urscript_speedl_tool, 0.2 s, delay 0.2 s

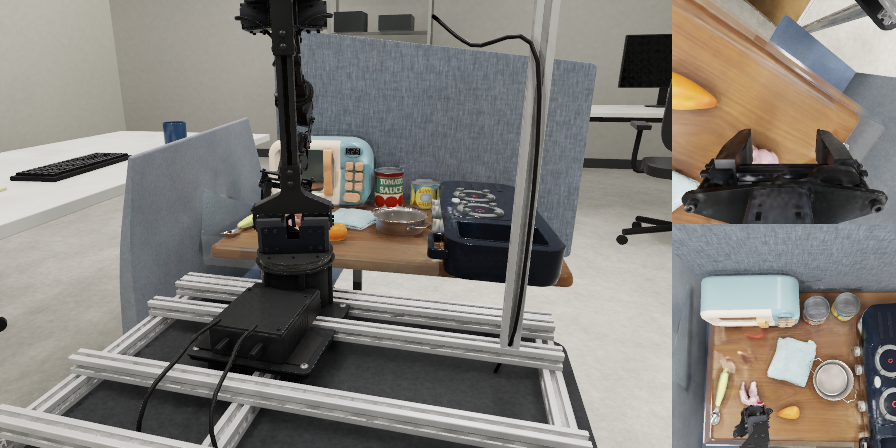R -97 222 849, -24 97 -9, -91 -25 -33, 53. Camera 293, 0 30 96, 100 1 0

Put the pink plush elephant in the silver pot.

speedl(in_tool([-0.089, -0.071, 0.011, 0.01, -0.02, -0.01]), a=5)
rq_move(0)
